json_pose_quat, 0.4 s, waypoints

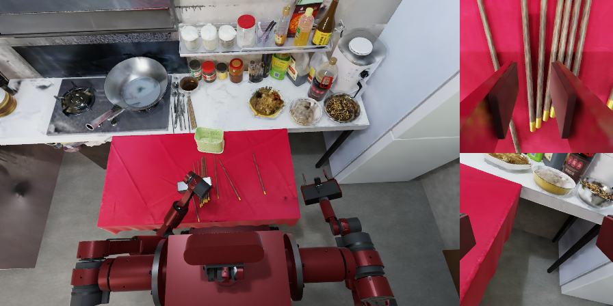R 386 -423 131, 92 0 -40, 13 -95 28, 92. L 362 146 49, 11 1 -99, 13 -99 0, 24. Camera 18 -21 1273, 40 0 -92, -4 -100 -2
{"right": {"position": [0.386, -0.423, 0.131], "rotation": [0.084, 0.825, 0.131, 0.543], "gripper": 0.092}, "left": {"position": [0.362, 0.146, 0.049], "rotation": [0.002, -0.997, -0.064, -0.054], "gripper": 0.024}}

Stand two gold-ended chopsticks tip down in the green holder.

{"right": {"rotation": [0.084, 0.825, 0.132, 0.544]}, "left": {"position": [0.361, 0.147, 0.042], "rotation": [0.003, -0.996, -0.065, -0.053]}}
